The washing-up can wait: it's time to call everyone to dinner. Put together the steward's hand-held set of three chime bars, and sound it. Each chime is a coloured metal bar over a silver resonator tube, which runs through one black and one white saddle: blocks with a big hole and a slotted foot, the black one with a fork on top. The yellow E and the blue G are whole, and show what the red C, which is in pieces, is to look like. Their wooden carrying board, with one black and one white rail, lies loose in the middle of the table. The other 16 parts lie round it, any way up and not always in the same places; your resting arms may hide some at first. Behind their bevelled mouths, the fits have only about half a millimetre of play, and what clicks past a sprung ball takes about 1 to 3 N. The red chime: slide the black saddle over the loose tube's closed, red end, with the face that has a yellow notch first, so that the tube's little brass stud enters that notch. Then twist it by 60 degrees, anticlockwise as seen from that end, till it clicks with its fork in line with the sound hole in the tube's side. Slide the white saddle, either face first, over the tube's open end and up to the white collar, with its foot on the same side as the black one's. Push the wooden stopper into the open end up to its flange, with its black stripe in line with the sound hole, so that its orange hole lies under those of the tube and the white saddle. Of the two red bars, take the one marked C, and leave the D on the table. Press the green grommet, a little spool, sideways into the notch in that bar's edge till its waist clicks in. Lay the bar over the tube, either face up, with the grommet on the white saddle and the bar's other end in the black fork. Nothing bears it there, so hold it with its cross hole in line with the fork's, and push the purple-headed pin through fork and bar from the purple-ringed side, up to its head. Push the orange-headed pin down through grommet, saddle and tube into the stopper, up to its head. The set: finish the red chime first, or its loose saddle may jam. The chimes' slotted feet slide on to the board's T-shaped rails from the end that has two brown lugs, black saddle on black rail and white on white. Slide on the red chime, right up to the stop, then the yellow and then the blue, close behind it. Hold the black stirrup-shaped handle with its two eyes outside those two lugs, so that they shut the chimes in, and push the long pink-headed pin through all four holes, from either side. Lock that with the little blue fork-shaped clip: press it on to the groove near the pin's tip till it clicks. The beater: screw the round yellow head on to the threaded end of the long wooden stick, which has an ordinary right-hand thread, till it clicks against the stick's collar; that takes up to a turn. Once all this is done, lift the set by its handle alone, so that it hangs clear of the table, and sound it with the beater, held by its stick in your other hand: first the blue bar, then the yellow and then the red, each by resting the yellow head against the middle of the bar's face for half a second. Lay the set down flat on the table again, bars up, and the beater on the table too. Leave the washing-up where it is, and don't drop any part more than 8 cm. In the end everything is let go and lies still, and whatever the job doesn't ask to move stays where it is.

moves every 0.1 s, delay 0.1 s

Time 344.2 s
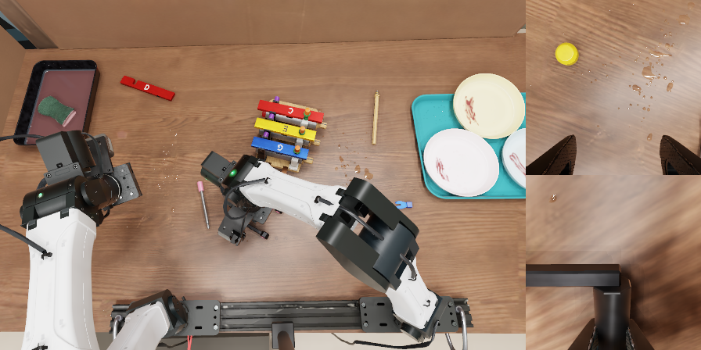C571 R489697295501600500413501549017 L423660302486591540594499535051

R496499502 L498503495
R498500502 L498502497
R498500502 L498501498
R499500501
R499500501
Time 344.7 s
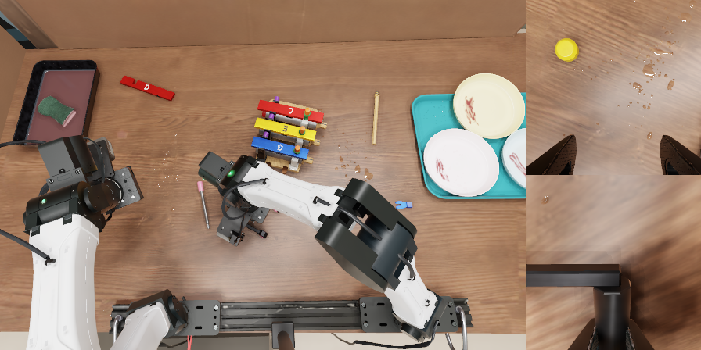C571 R488697295500600501412499547017 L423660301486590540593499536051

hold
hold
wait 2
R500500501500500500530
R500499501500500500530
R501498500499500500522
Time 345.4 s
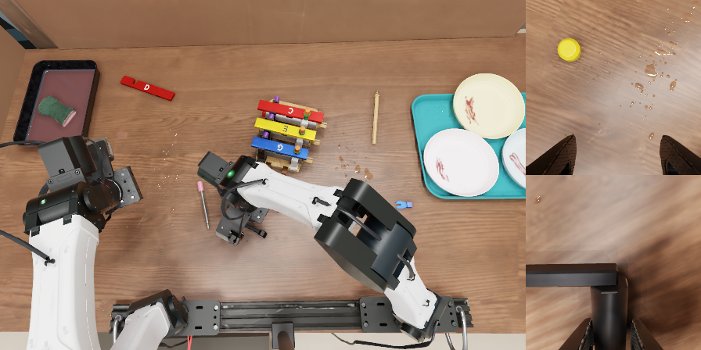C571 R487697296499600502412498547034 L422660301485590540593499537051

R504498498
R504493498 L496500496500498500500
R504488498 L492500491500495500500
R504475498 L483500482500490500500
R503463499499501500500 L475500475499486500500
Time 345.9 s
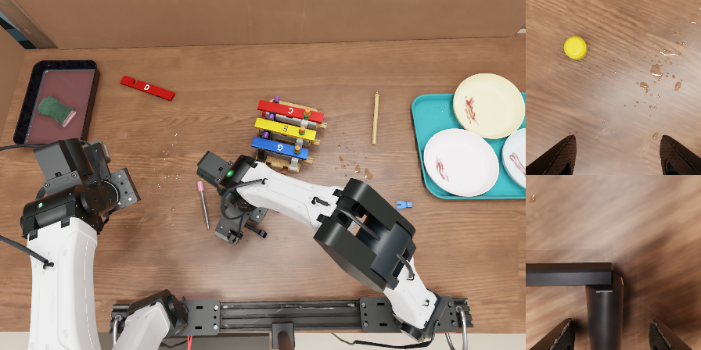C571 R487697296500600502412499547046 L420660299483590540592499540051

R500465501 L482501480499489499500
R498465502502504505500 L482502479498488499500
R499464501503507506500 L479503475498487499500
R500464500502507505500 L479503475499487499500
R500468499503513507500 L478502474499487499500
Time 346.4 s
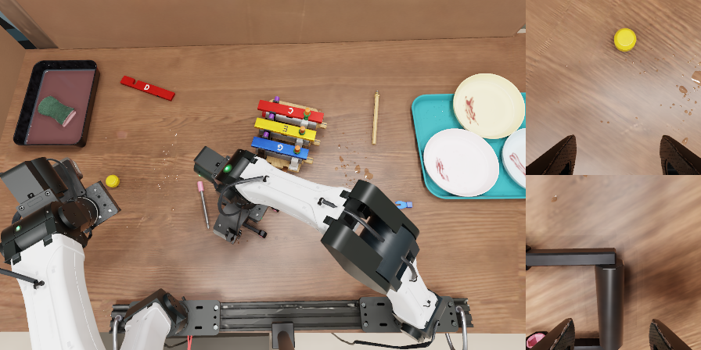C571 R487691296501600501412500548046 L409660290475590536582500558051

R498474500504518509500 L478502474499486498500
R501479498503516508500 L485502481499491498500
R504484495503519507500 L491502487499494498500
R506489493503521508500 L494502489499496498500
R506490492503525509489 L497502492499498498500
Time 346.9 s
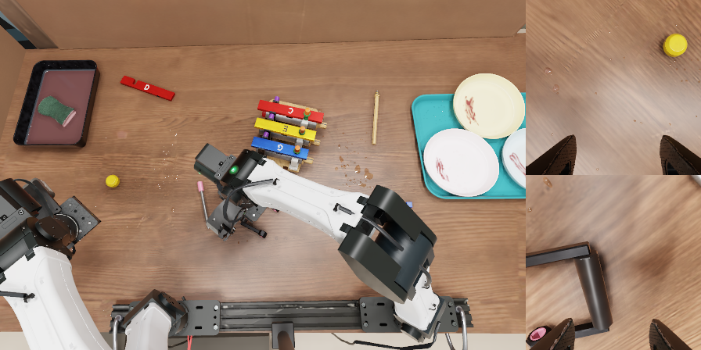C571 R485687297492599507423489562046 L400660282468589531570500572051

R507488492502527509489 L500502496
R506488494502529510495 L503502499
R506488494503529510500 L504502500499502498500
R507489494503529510500 L504502500499502498500
R507489494503529510500 L504502500499502498500
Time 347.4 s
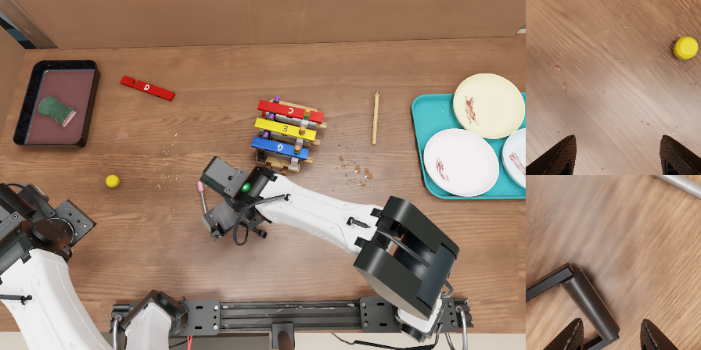C571 R484687295484597517447477582035 L399660280467589530568500574051

R507490495503530510500 L503502501
R508490495503530510500 L502501501
R508490496503530510500 L502501501
R508490496503530511500
R508490497503530511500
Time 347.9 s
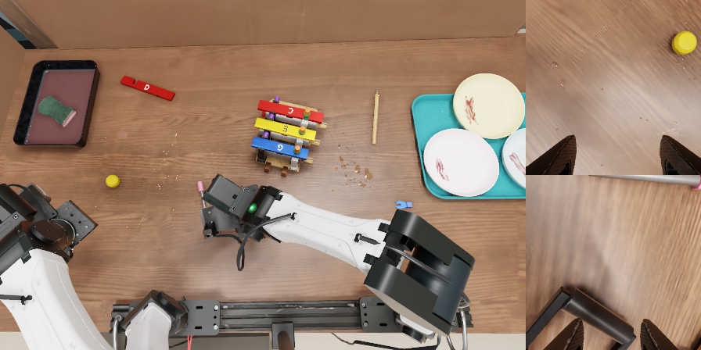C571 R483687294480594528479468592035 L400660280469590530569500573051

R509490497503530511500
R509490498504530511500
R508490498504530512500
R509490499505531512500
R509490499505531512500
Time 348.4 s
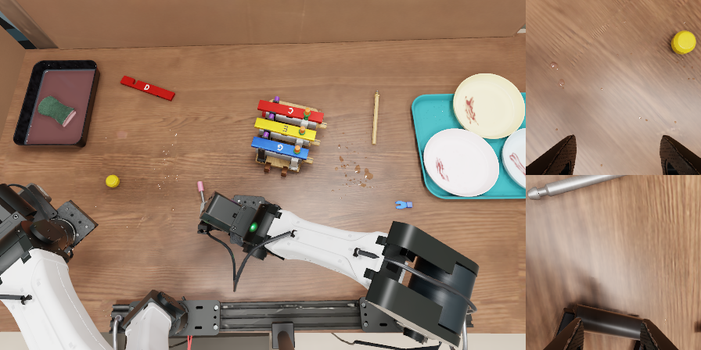C571 R482688292480590540513462592035 L400660280469590530569499573051

R509490500505531512500
R509490501505531512500
R510491501505531512500
R510494501505531511500
R510496501505531511500
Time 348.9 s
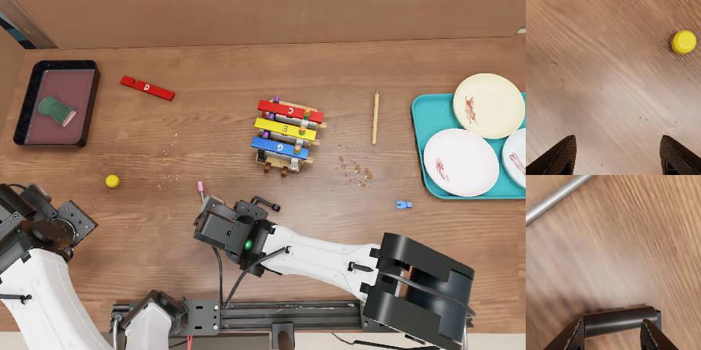C571 R482686291484584551548461579035 L400660280469590530569499573051

R510498501505531510500
R509497502505531511500
R505494504506531512500
R503491504507531513500
R502491504507531513500
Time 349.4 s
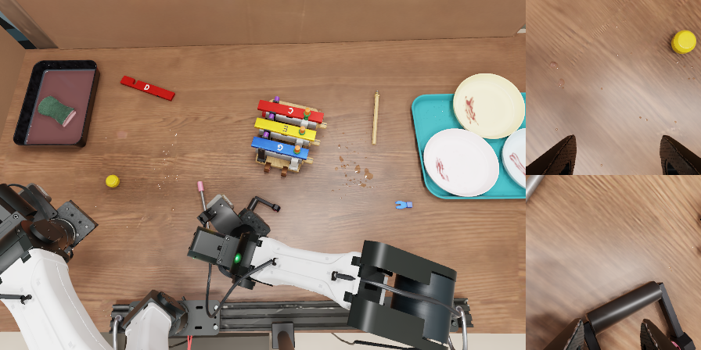C571 R483687290494580559575464556035 L400660280469590530569499573051

R502492503508530513500
R502492504508530514500
R503492504508530514500
R503491504508530514500
R502491503508530514500
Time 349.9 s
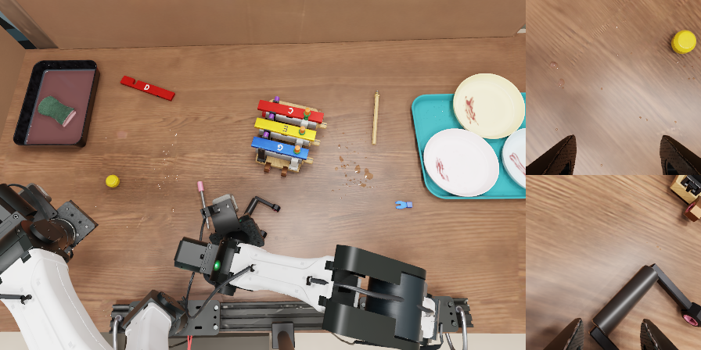C571 R483688289507577564592471526035 L400660280469590530569499573051

R501492502509530514500
R501492502509530514500
R501493502509530514500
R501492503509530515500
R500493502510529515500
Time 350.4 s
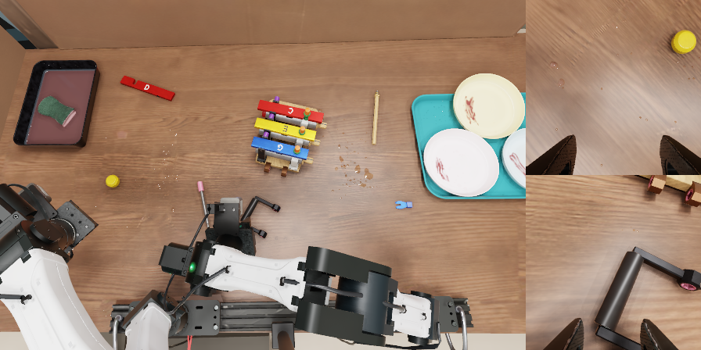C571 R483688288521574564598480491035 L400660280469590530569499573051

R500493502510528514500
R500494501509527514500
R501494502508522512500
R502493502507518510500
R503494501505512506500
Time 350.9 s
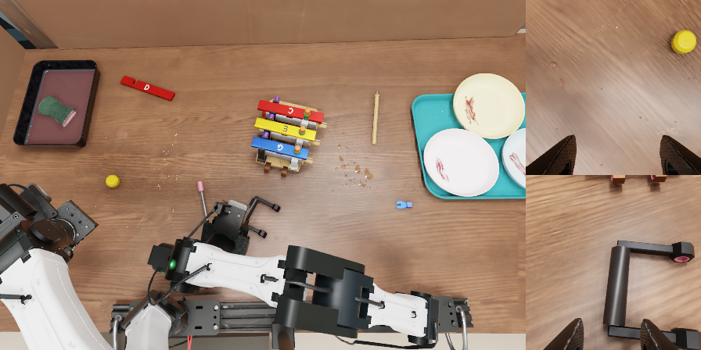C571 R483688288531572562592495460035 L400660280469590530569499573051

R503495501503507504500
R503495501502504502500
R504495501
R504495501
R504495501
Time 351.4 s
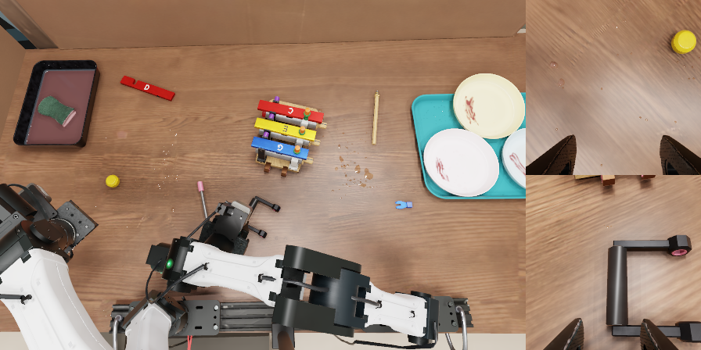C571 R482687288532572562589500454035 L400660280469590530569499573051

R503495501
R502495502
R501495502
R500496502
R500496502
